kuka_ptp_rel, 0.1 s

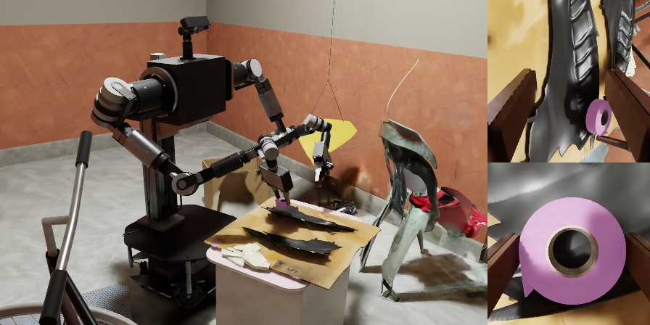R joints 144 -102 -125 -64 33 97 -26, 484 10 96, 12 33 -94, 94 -35 0, 57. L joints -112 -78 126 -102 -52 65 -46, 568 167 142, 25 -77 -59, -2 -62 79, 40. Camera 1332 -1541 902, -53 78 -34, 83 56 0

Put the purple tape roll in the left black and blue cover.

R: PTP_REL {A1 -0.39, A2 0.12, A3 -0.19, A4 0.24, A5 -0.08, A6 -0.64, A7 -0.22}
R: GRIP(45.9)
L: GRIP(39.9)
